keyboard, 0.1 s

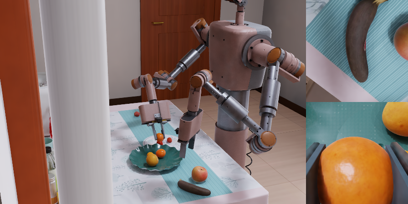R 31 771 1625, 18 80 -57, -95 0 -31, 32. L 134 700 1351, -9 99 5, 47 0 88, 78. Camera 878, 0 35 94, 100 0 0

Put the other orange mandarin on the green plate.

R> d9 f9 s14 x5 L> x1
